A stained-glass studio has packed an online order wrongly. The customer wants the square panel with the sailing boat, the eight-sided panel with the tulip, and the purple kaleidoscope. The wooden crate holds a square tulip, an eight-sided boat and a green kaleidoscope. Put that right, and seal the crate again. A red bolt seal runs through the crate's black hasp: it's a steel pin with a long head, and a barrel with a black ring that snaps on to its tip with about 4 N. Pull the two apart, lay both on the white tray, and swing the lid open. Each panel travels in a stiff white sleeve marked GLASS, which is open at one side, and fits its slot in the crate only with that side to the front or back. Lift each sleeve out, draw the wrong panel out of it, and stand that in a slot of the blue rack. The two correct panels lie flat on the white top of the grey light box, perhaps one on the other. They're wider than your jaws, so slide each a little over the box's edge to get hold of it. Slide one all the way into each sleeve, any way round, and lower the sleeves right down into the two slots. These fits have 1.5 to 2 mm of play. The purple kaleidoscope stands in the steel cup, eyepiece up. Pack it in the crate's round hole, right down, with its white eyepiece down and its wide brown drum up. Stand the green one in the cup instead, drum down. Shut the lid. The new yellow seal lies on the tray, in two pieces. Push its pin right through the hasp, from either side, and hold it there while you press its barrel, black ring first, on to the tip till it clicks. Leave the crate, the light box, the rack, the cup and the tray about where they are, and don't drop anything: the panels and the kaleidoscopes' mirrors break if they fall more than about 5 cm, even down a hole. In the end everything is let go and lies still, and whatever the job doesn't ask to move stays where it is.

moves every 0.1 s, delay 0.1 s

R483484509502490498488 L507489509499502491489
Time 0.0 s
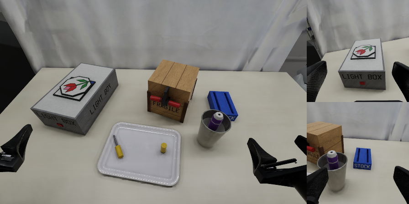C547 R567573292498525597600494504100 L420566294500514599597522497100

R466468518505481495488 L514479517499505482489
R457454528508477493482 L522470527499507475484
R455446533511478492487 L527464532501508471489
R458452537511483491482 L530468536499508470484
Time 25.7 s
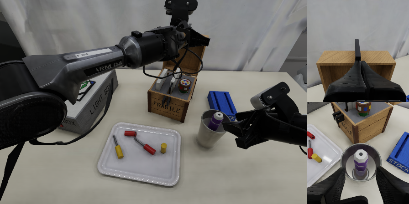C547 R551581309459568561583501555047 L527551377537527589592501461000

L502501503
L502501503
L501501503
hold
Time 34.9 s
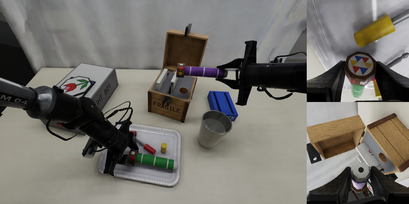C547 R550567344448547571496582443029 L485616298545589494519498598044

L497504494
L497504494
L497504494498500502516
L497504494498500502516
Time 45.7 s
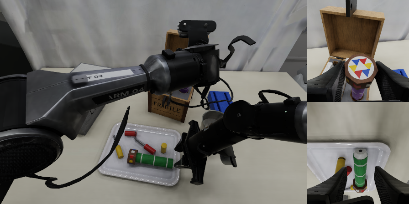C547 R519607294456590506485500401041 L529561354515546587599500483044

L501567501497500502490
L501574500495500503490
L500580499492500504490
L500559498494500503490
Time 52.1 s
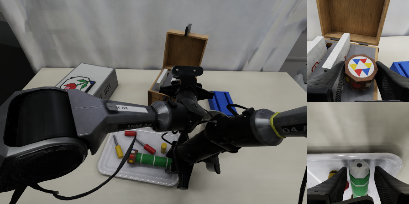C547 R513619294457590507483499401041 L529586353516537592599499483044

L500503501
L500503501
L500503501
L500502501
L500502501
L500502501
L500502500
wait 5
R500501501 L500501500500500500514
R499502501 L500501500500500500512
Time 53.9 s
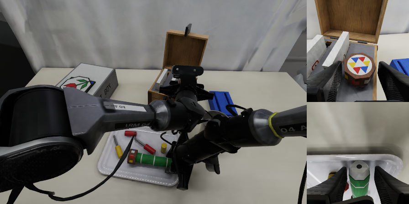C547 R513620294457590507484499401034 L529584352517539591598499482055

R499485501500500501472 L438472522493486512493
R501471499500500500473 L424485530490483514493
R503459502502499500473 L417490531488483514492
R504452504505497500490 L418491527487484514500
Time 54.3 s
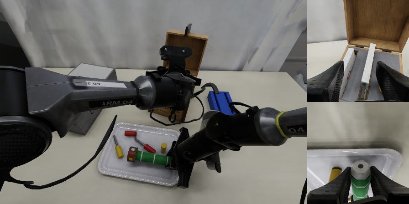C547 R513616295457590508483501401028 L512577358502548588599510492048

R511450510512492499490 L424490519486487512494
R519450516519488498490 L427491514484489511500
R529449521528485495490 L431490508483492509494
R537447525534483492490 L434491504482493508500
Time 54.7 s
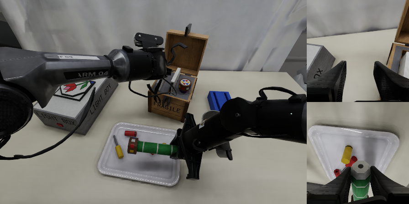C547 R516601298457589516492514401028 L488578365483561578597524503041

R542446525537482488490 L439491499482496505500
R546447522538483484490 L443491496482498503500
R549450517537485480490 L446493492482501500500
R551451514536488477490 L447495490482503499500
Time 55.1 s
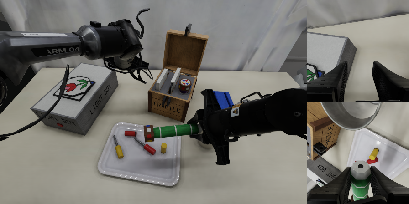C547 R528583306461582543514551415028 L469577367476574563595530501038

R551453512535490474490 L448500487481505497500
R551454512535492473490 L449503486481506496500
R549456513535493471490 L449505484482507494500
R546456514535493471490 L449506483483509492500
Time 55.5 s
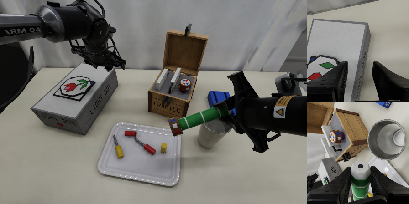C547 R543568310474569567540571442028 L451579365481586548596526492038

R540456515535493470490 L448508482485510489500
R535456514535492469490 L448509483488511486500
R528459513534491468490 L448506485495510483500
R523461512533491467490 L448502488501510481500
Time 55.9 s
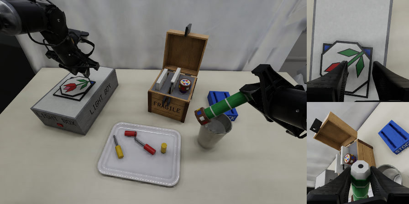C547 R556556314487548587566569471028 L432583360495594533597511480038

R511466508530488467490 L445495491509507482500
R501470504528486466490 L443489493515504484500
R489478497524482465490 L463488496513502489500
R481485492522479465490 L484488499509502495500
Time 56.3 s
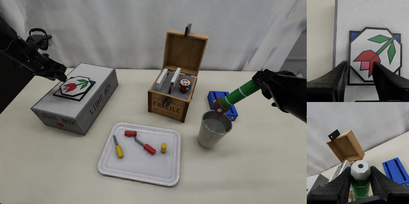C547 R560548317488526596589546499028 L413585356516591538597493476038

R474496487518478467490 L501490500505502498500
R469506484514476468490 L506491500503503499500
R476518486509482478490 L505492500
R484527490507489486490 L505492500
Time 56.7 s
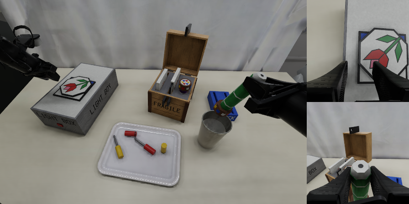C547 R552550314472517594596511527028 L410584356518589542597492475038

R493518494505495493490 L504493499
R499505498504498497490 L503496499
R500496501 L502499499
R499495501 L502501499
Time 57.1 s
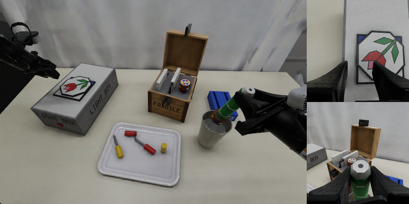C547 R549556311467516593594500534028 L410582357519588543596492474038

R499495500 L501501499
R499495500
R499496500
R499496500
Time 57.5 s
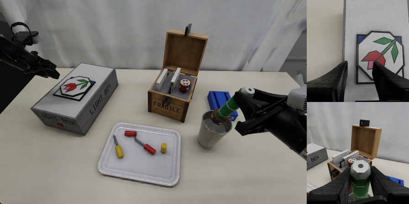C547 R549556311466516593594500534028 L410582357519588543596492474038

R499496500
R500497500
R500497500
R500498500
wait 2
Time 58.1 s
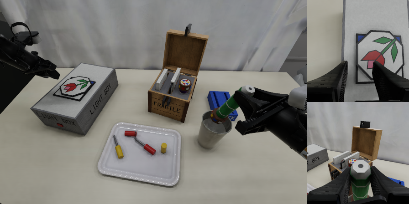C547 R549555311465515593594500535028 L410582356519588543596491474038

hold
R500510503497501499490
R500521505494501498490
R499535508491501496490
R498547510488501495490
R498554511486501495490
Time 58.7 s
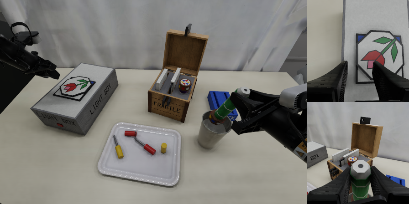C547 R548560313466519592594500535028 L410582356519588543596491474038

R498556511486501495490
R497553509488501495490
R496549507490500496490
R497539504494500497490
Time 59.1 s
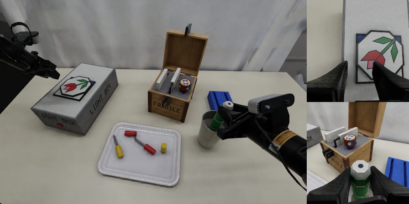C547 R548579318469537587594501534028 L410582356519588543596491474038

R498530500497500498490
R498522498
R499519497
R499513496
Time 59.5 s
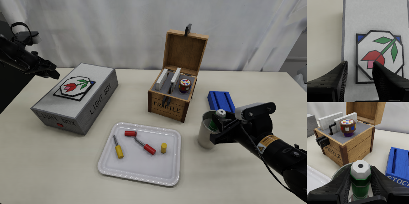C547 R547586319469539587594501533028 L410582356520588543596491474038

R499508496
R499506496
R499506496
R499506495
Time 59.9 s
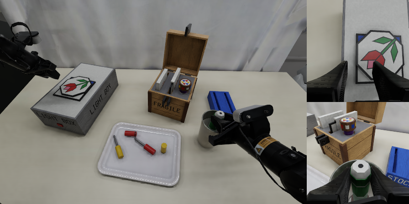C547 R547587319469538587594500533028 L410582356520588543596491474038

R499506495
R499505496
R500504497
R500503498
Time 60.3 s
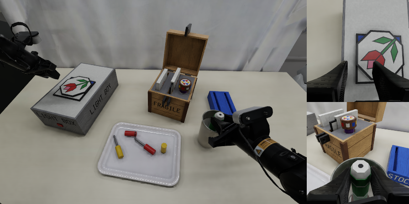C547 R547588318469539587594500534028 L410582356520588543596491474038

R500502499
R500502499
R500502499
R500502499
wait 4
R500501500499500500526 L505512510
R500501500500500500526 L509525519
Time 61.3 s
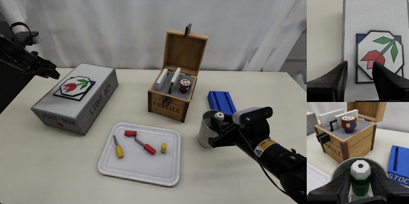C547 R547588318469539587594500534031 L411583357520588542596491474038

R500501500500500500522 L509531520
R500500500500500500505 L505530519
R501488496 L500521513503498501500
R503475491 L498516508
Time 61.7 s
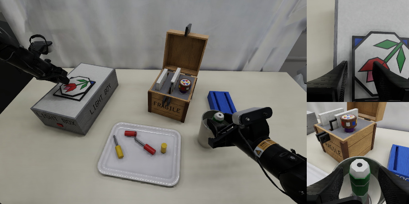C547 R547588318469539587594500534053 L414592361521589541596490473038

R504466488 L497510504
R504461489 L497505503
R503454498505499502500 L497502502
R501449506509499503500 L498503501
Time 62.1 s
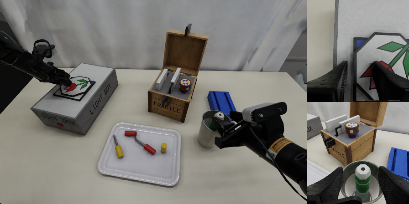C547 R547580314468540586594501535053 L414595362520588542596491473038

R496441513515498505500 L503502500
R494435517519498506500 L508502499
R497451513515499504500 L513502497
R498467507510499503500 L518502495
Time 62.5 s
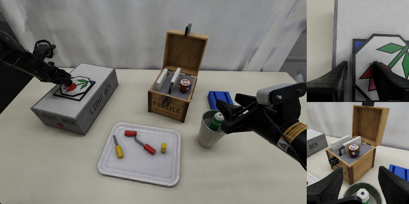C547 R546563317464526590593502537053 L416595362520588544596492473038

R500481503506500501500 L520502493
R501486502505500501500 L520502492
R501486502505500500500 L520502492
R501486502504500501500 L520502492
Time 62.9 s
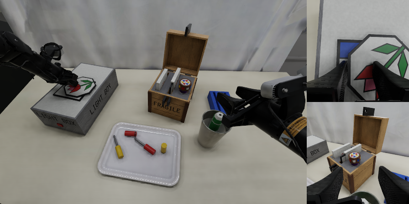C547 R546562318464524590593501537053 L421595361520588544596492474037

R501489502503500501500 L520502492
R500493501 L520502492
R499497500 L519502492
L517502493
